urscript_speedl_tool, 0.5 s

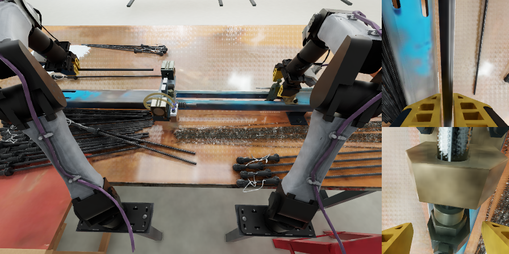R 329 416 506, -18 97 17, 2 18 -98, 63. L -428 357 538, 2 91 42, 2 -42 91, 7. Camera 551, -1 80 61, 100 1 0

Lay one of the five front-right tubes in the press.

speedl(in_tool([0.003, -0.001, 0.000, -0.01, 0.01, 0.00]), a=5) # right
rq_move(79) # right
speedl(in_tool([0.000, -0.004, 0.010, 0.03, 0.01, 0.00]), a=5) # left
rq_move(255) # left
